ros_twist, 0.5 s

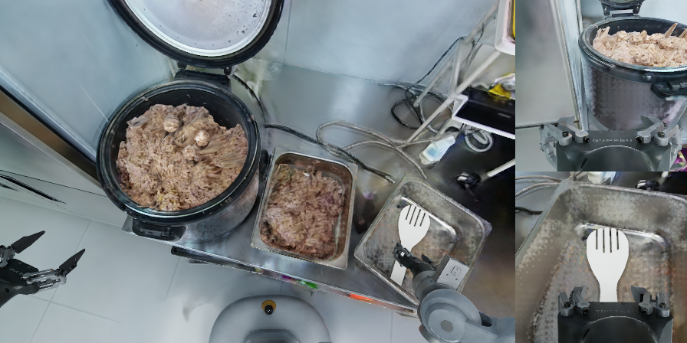R 284 -393 46, 52 -30 -80, -49 -87 0, 71. L 302 458 274, 75 -32 -58, -39 -92 0, 102. Camera 180 52 876, 40 -1 -91, -4 -100 0

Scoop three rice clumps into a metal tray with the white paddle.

right_twist: {linear: {x: -0.008, y: 0.001, z: -0.020}, angular: {x: 0.00, y: 0.00, z: 0.00}}
right_gripper: {position: 0.051}
left_twist: {linear: {x: 0.000, y: 0.000, z: 0.000}, angular: {x: 0.00, y: 0.00, z: 0.00}}
left_gripper: {position: 0.102}
